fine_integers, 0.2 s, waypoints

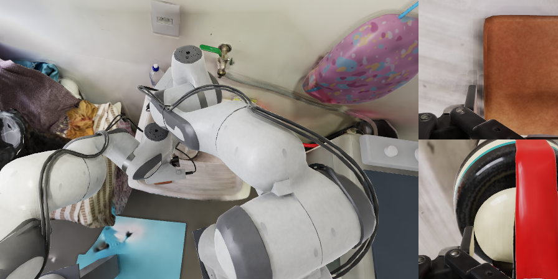R 486 -280 156, -5 -5 -100, 72 -69 0, 87. L 339 -138 -19, -15 4 -99, 10 99 3, 88. Camera 146 -153 983, 26 -20 -94, -25 -96 14
48567,-27986,15637,28628,12241,-1062,8691,33939,-13766,-1908,-1466,-29885,-516,8754

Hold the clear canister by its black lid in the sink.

48596,-27924,17789,28619,12179,-945,8711,33419,-13219,44,-1467,-29882,-504,8760
